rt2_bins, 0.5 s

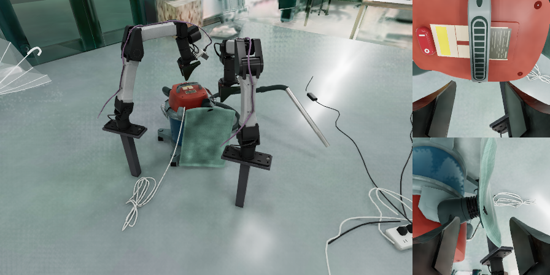R 267 -114 450, -9 -6 -99, -91 -40 11, 64. L 330 111 507, 15 -19 -97, -79 -62 0, 62. Camera -770 -395 1040, 74 26 -62, 33 -94 0

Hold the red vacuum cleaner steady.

0 127 129 126 128 129 127 69 128 128 128 128 128 128 74
